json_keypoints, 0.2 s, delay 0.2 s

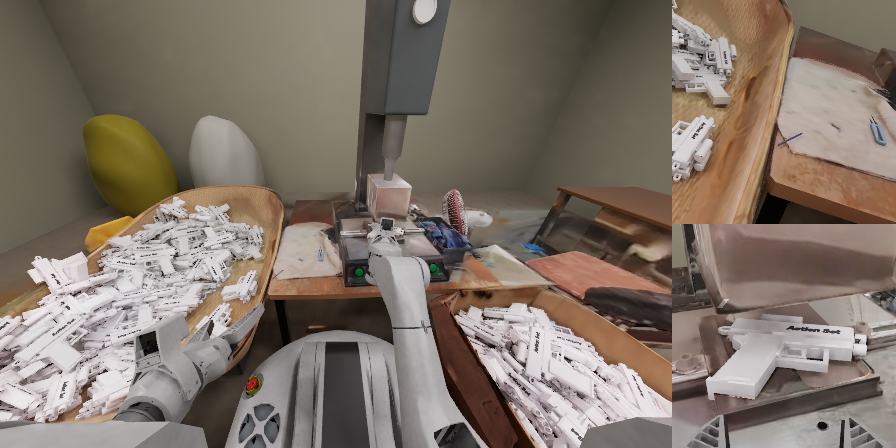R 510 -160 144, 87 -23 -43, -25 -97 0, 60. L 196 258 141, 91 -1 -40, 12 -94 31, 119. Base. Camera -127 25 581, 87 -1 -49, -1 -100 1
{"right": {"points": [405.5, -132.9, 196.2, 520.3, -121.4, 144.2, 499.9, -199.0, 144.0]}, "left": {"points": [86.7, 259.7, 189.8, 204.8, 192.7, 162.4, 187.9, 323.6, 120.1]}, "base": [0.0, 0.0, 0.000]}

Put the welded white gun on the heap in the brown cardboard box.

{"right": {"points": [433.6, -110.0, 198.8, 548.2, -104.7, 145.2, 523.4, -181.6, 145.6]}, "left": {"points": [86.7, 259.7, 189.8, 204.8, 192.7, 162.3, 187.9, 323.6, 120.0]}, "base": [-0.2, -0.2, 0.000]}
